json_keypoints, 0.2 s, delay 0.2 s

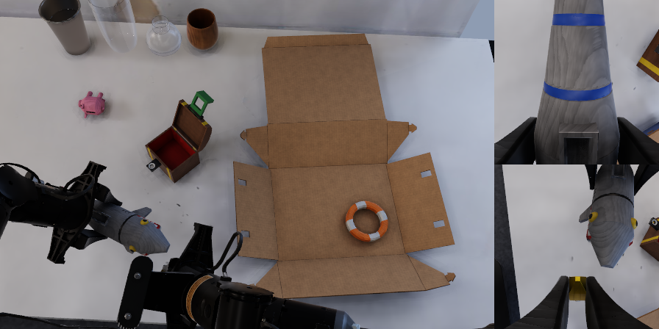R 128 109 215, 35 48 -80, 94 -18 30, 11. L 237 246 129, 20 -37 -91, 89 -32 33, 54. Camera -3 3 857, 44 1 -90, 5 -100 2
{"right": {"points": [86.2, 51.5, 311.2, 113.4, 112.0, 210.0, 142.5, 106.5, 219.3]}, "left": {"points": [213.4, 290.5, 237.4, 270.1, 234.1, 140.6, 204.6, 258.1, 116.4]}}

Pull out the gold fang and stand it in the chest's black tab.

{"right": {"points": [105.0, 47.6, 296.6, 140.5, 109.9, 199.9, 159.0, 105.0, 205.6]}, "left": {"points": [272.3, 278.8, 253.8, 326.0, 234.0, 152.1, 278.8, 260.1, 132.0]}}
